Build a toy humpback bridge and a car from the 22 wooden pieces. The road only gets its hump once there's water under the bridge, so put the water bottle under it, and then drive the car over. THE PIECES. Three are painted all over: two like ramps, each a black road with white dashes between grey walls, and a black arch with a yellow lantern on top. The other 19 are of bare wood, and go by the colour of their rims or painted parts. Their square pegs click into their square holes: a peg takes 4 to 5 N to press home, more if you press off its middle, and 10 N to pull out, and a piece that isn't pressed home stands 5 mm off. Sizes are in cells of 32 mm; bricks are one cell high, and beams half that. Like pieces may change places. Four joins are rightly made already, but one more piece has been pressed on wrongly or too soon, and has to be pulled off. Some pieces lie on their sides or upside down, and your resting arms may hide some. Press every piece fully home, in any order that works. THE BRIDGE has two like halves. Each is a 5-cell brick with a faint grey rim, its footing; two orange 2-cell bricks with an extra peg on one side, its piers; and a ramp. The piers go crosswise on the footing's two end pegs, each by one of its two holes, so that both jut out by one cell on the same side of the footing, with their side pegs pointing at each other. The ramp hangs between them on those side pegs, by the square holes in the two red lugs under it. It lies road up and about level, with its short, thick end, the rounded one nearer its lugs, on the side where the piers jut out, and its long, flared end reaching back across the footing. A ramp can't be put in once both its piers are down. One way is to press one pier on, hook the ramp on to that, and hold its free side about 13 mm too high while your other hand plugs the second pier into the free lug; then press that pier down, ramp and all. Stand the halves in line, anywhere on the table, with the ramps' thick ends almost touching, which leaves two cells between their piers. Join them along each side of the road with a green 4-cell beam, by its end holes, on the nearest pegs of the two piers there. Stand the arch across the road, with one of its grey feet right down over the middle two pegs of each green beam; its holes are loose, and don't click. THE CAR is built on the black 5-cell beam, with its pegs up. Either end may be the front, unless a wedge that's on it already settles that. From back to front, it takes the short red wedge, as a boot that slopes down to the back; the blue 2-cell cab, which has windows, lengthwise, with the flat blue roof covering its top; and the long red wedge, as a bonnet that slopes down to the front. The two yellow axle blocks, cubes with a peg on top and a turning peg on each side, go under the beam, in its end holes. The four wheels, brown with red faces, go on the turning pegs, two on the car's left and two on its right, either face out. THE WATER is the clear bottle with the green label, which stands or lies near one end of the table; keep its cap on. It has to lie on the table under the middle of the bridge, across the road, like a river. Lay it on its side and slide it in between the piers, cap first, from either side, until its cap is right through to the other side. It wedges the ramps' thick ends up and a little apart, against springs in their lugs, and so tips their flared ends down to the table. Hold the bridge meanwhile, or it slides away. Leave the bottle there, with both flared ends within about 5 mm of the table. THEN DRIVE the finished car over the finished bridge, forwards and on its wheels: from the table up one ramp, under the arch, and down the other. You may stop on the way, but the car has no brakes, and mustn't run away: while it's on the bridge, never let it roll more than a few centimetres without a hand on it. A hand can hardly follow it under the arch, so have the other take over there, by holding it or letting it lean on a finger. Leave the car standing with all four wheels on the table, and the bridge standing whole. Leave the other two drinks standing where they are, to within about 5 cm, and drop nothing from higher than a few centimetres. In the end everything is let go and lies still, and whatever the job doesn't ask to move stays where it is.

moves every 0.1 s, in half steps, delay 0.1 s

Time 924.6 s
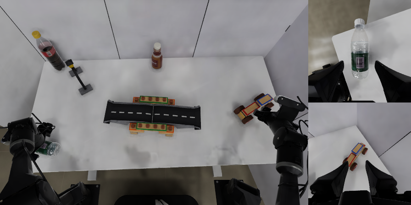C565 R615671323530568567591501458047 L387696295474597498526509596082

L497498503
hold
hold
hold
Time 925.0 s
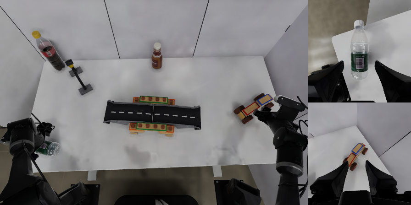C565 R615671323530568567591501458047 L387696295474596499525507596082

hold
L494516500
L487530501500498500500
L487534499
L489536500
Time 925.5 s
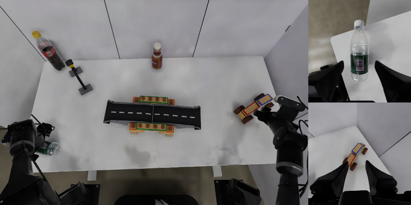C565 R615671323530568567591501458047 L386698296473596501525506597082

L491532499
L491530499
L493520499
L493518499
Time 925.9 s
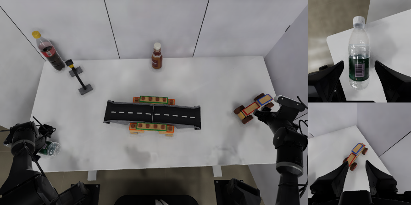C565 R615671323530568567591501458047 L385702296474597501525506597082

L493518499
L492522497
L492524497
L494520496
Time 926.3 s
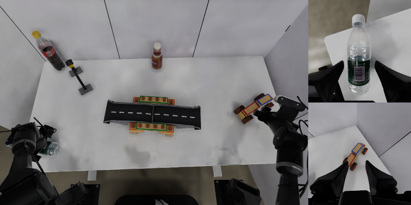C565 R615671323530568567591501458047 L385705296474597501525506597082

L495514498
L497508497
L497506497
L497506497
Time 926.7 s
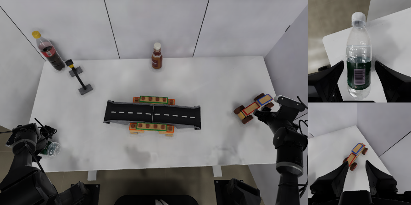C565 R615671323530568567591501458047 L384706296474597501525506597082

L497506497
L497506497
L497506497
L497506497
L497506497
L497504499
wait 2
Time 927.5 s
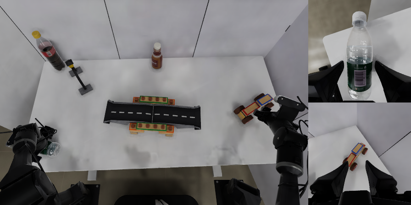C565 R615671323530568567591501458047 L384707295474597500525507597082

L500500500500500500466
L500500500500500500466
L500500500500500500480
L500500500500500500489
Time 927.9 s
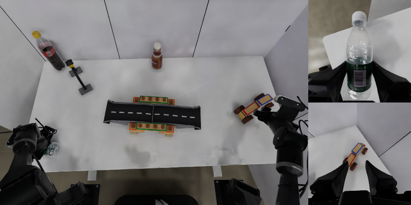C565 R615671323530568567591501458047 L384707295474597500525507597060

L500500500500500500489
L500500500500500500489
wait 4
R490488517497490499491 L500472500
R478474537495482498491 L503446501
R464464554492472497485 L521438515500508500490
R453464560490468497489 L539438532503516501490
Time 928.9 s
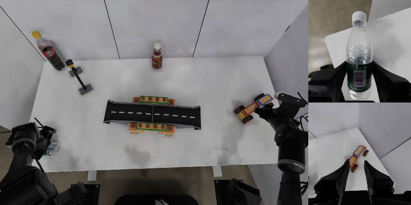C565 R614667326527568568593500463037 L385705295475597498524508597060

R455472553490470497494 L544450540504520500490
R450474553490468497489 L553456541504522500490
R446474554490466497490 L559456539504524500490
R446474552490468497495 L558456537504522500490
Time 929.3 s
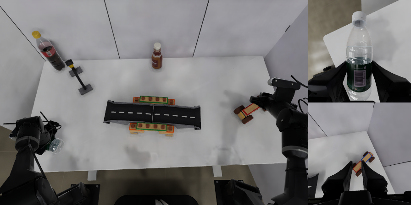C565 R607661336517570570598497479022 L392699300475597500535509593060

R441474550492466497490 L561458533506522500490
R435476548492466497490 L565460532506524500490
R438478545492468497495 L563462528506522500490
R433480542492466497490 L566466525508524499490
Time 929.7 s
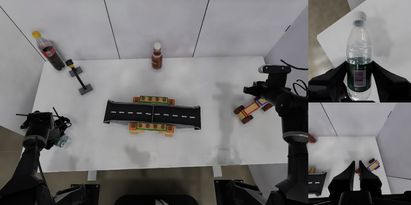C565 R599655345506571570600494497010 L402696304476597503548509587060

R429480542492464497490 L571470521508524499490
R433482536492466497500 L566474519508522499490
R429484533494466496500 L568478513506524498490
R425484533494464496500 L571480510506526498490
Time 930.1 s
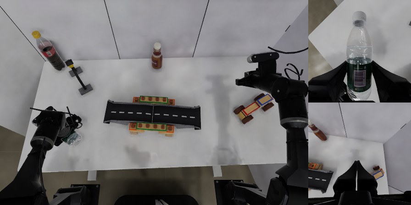C565 R589651353496573568599492515000 L413694307477597508560507580060

R430488529495468498500 L563480507506522498490
R424494526494464496500 L567480501507524497490
R418498527494462496500 L572482497506526498490
R428502521494466496500 L561484495506522498490
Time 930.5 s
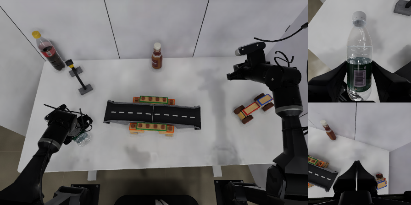C565 R578647358485574566594490532000 L424693308480597513571505570060

R428516519494466496500 L559484491506522498490
R424530520492466497500 L561484486506524498490
R428534519492468497500 L557484487506524498490
R424538516492466497500 L556484484506524498490
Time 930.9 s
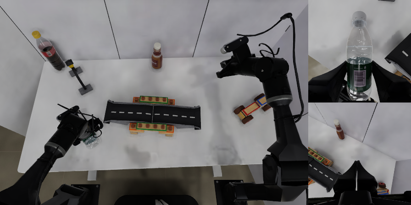C565 R567649363475576561587489549000 L434692307484597517580503560060

R421540513494464496500 L557482481506524498490
R425540511495466498500 L553482481506524500490
R421542508495466498500 L552484479506524498490
R419542509495466498500 L552484474506524498490
